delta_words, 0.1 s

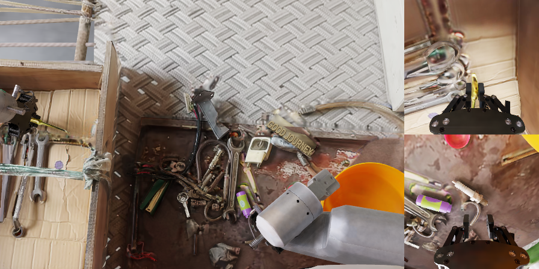R 124 939 97, 0 100 0, 63 0 -78, 27. L -356 926 331, 5 98 17, 27 -18 94, 10. Camera 988, 0 95 31, 100 0 0

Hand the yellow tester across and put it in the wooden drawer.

R left 1 down 5 near 2 cw 1 close 8 L right 0 tipaway 0 open 13
